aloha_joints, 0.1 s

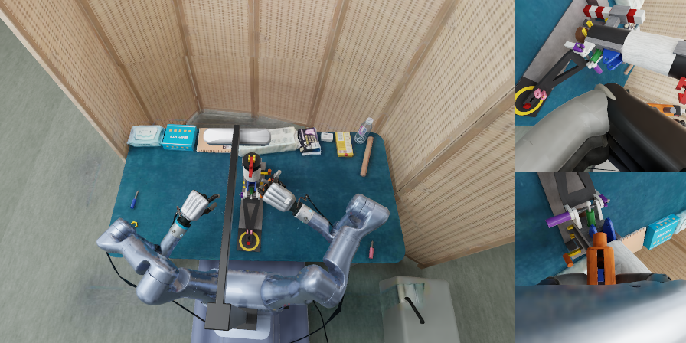R joints 67 -69 155 107 -91 -98 -235, 370 -67 302, 57 37 -74, 8 86 50, 27, tips -10 102 117, -23 122 145, -29 85 92, -45 83 82, -60 78 70. L joints -36 -87 14 -94 101 109 30, 321 131 271, 43 -70 -58, 48 -37 80, 29, tips -2 93 115, 16 118 144, 19 65 66, 34 65 59, 50 71 53. Camera -83 -48 1322, 46 2 -89, 5 -100 0
[-0.622, -1.515, 0.241, -1.647, 1.768, 1.897, 0.518, 0.30, -0.002, 0.093, 0.115, 0.016, 0.118, 0.144, 0.019, 0.065, 0.066, 0.034, 0.065, 0.059, 0.050, 0.071, 0.053, 1.163, -1.212, 2.711, 1.872, -1.595, -1.706, -4.109, 0.28, -0.010, 0.102, 0.117, -0.023, 0.122, 0.145, -0.029, 0.085, 0.092, -0.045, 0.083, 0.082, -0.060, 0.078, 0.070]

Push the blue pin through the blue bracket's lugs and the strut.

[-0.535, -1.568, 0.230, -1.627, 1.720, 1.909, 0.526, 0.37, -0.002, 0.094, 0.114, 0.016, 0.118, 0.144, 0.019, 0.065, 0.066, 0.034, 0.065, 0.059, 0.050, 0.071, 0.053, 1.155, -1.308, 2.730, 1.884, -1.562, -1.681, -4.327, 0.00, -0.010, 0.102, 0.117, -0.023, 0.122, 0.145, -0.029, 0.085, 0.092, -0.045, 0.083, 0.082, -0.060, 0.078, 0.070]
